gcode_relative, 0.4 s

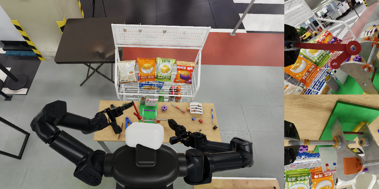R 387 -206 77, 78 47 -43, 49 -3 87, 11. L 429 82 301, 65 -67 -36, 22 62 -76, 13. Camera -112 20 1347, 50 -1 -86, 0 -100 1

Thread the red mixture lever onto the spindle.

T1 G91 G1 X0.0 Y0.0 Z0.0 A0.0 B0.0 C0.0 S0.0
T2 G91 G1 X-5.1 Y-10.0 Z20.1 A0.1 B-12.9 C-9.6 S0.0
